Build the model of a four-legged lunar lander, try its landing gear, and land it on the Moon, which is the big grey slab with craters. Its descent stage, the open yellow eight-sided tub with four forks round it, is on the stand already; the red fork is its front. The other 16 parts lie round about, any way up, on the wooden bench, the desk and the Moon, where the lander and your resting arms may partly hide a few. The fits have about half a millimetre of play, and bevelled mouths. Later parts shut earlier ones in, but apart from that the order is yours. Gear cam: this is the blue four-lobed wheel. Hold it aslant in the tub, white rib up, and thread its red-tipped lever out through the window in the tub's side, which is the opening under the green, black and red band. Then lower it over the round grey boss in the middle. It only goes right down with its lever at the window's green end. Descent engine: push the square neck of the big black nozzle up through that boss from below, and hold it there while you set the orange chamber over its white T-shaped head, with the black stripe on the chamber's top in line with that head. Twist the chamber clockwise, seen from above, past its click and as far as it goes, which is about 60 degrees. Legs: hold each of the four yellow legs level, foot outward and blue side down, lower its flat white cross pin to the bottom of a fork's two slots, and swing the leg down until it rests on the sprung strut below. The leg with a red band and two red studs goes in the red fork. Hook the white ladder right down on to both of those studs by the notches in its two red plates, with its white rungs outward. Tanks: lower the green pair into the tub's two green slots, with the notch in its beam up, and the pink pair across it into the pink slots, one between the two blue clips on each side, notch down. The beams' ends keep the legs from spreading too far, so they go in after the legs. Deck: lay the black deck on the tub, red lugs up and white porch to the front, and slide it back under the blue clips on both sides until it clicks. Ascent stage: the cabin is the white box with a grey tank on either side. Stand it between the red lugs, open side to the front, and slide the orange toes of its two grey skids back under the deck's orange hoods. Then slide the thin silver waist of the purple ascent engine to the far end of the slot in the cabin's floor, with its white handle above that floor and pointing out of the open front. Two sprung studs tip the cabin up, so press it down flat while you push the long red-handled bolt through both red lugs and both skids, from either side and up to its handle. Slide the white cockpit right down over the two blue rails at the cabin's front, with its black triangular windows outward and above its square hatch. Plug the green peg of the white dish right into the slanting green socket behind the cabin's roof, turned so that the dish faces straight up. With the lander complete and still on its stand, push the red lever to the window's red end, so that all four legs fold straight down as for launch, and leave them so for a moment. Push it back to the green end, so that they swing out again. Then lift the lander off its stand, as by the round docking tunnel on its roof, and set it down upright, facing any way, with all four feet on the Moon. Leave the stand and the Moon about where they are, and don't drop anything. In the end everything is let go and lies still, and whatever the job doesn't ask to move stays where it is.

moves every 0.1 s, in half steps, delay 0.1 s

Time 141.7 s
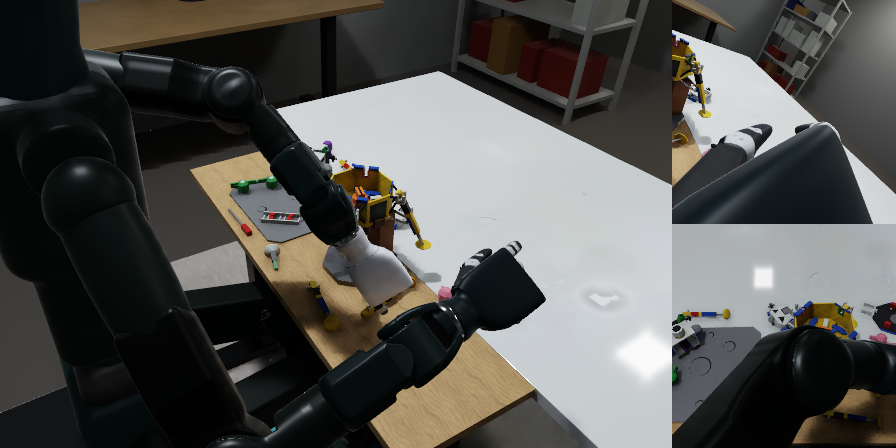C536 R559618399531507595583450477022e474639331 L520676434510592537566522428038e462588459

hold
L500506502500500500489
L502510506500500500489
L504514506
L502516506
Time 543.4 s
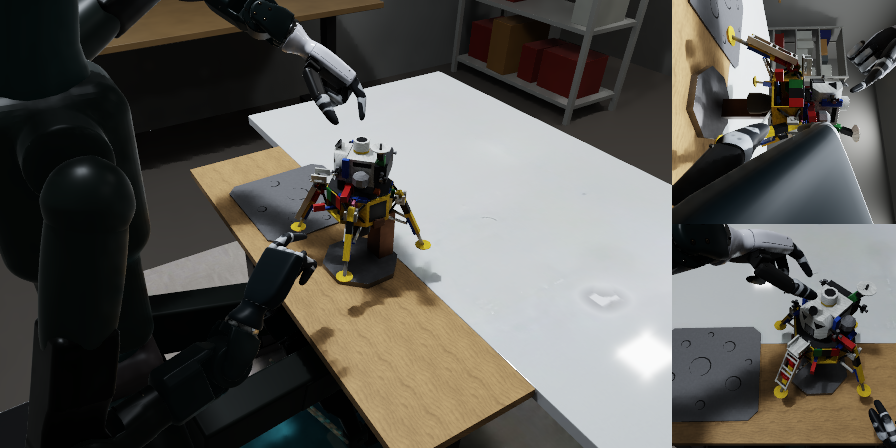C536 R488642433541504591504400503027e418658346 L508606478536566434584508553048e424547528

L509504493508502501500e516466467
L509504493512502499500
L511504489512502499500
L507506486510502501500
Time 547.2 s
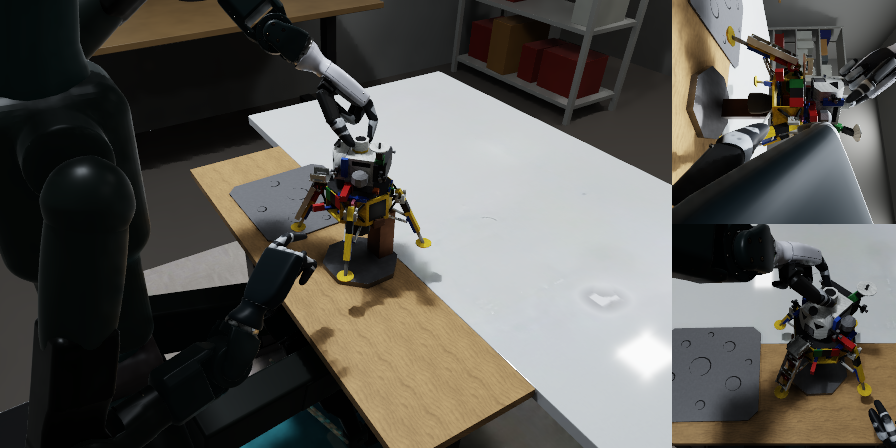C536 R488642433541504591504400503027e418658346 L513613470531575441586503550027e436532506

L508406503
L516396505501498490490e463446479
L514394505499500490490e462446477
L510396507501500492490
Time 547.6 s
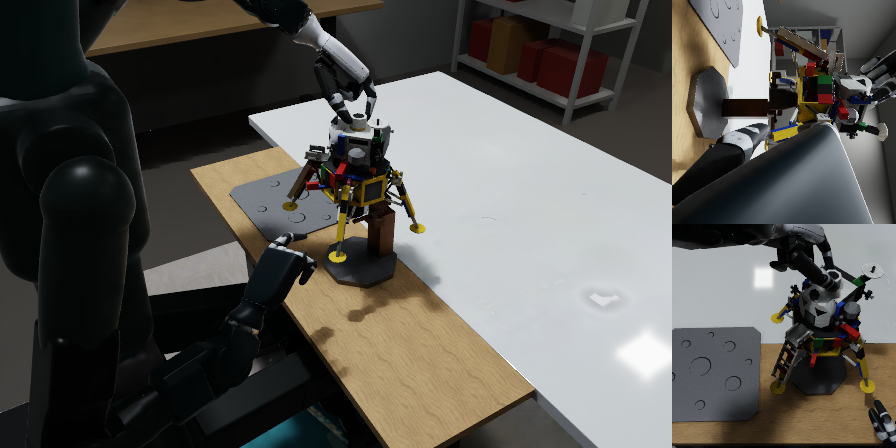C536 R488642433541504591504400503027e418658346 L512598470529575441587505549027e430524504

L496424532501500492490
L482450557501500492490
L475472562498498494490
L471482564
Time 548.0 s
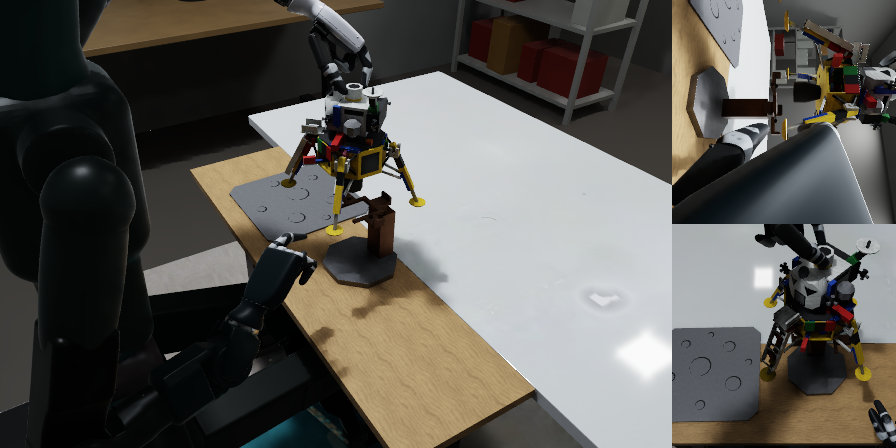C536 R488642433541504591504400503027e418658346 L508591478530575442587504550027e423520506

L470480560
L474482558e454512553
L473484564e450518556
L469484564
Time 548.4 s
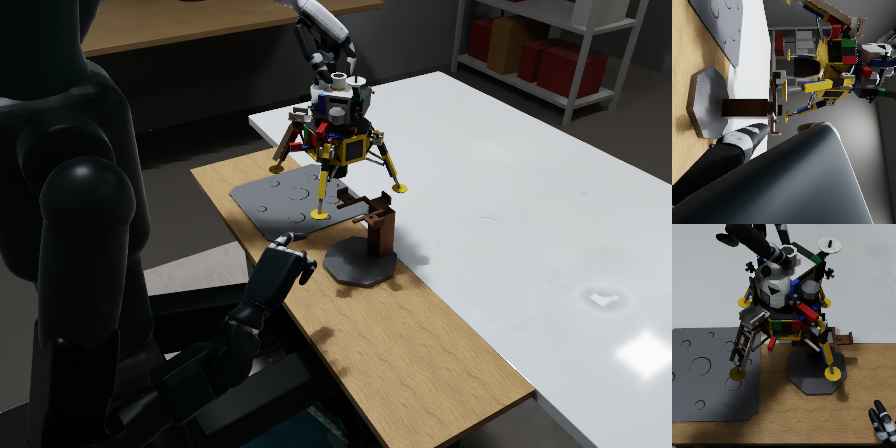C536 R488642433541504591504400503027e418658346 L503590488530576442587503549027e416521513

L472484558
L472484560
L469486564
L473486562e452528547
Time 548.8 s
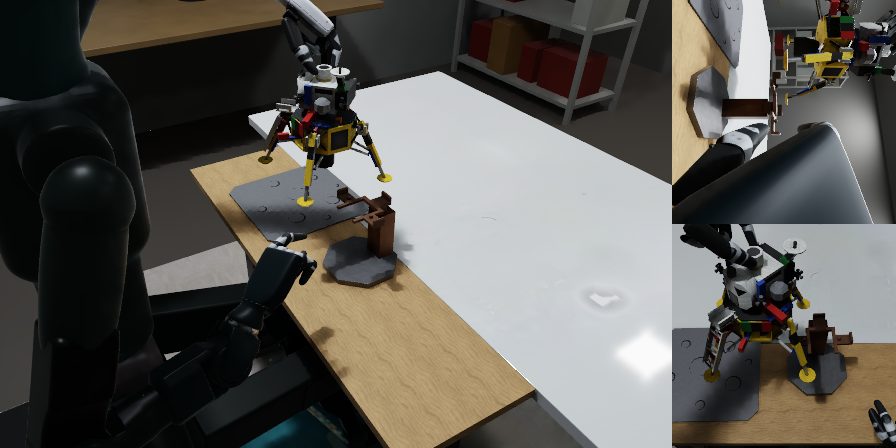C536 R488642433541504591504400503027e418658346 L496590498530575441587504549028e408524521

L475490564e452534549
L473492564496498494490
L474492558
L473496560
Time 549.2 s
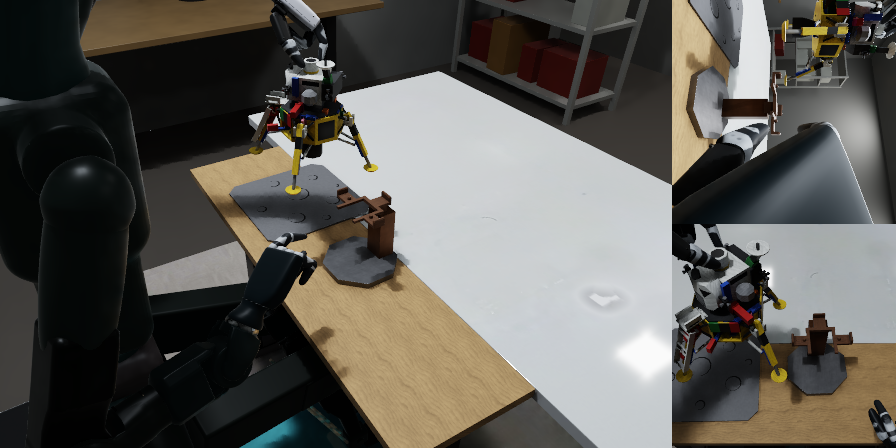C536 R488642433541504591504400503028e418658346 L490591510530575441587504549028e400529528

L471500564
L473500560e462532531
L473510560e464538531
L474518558
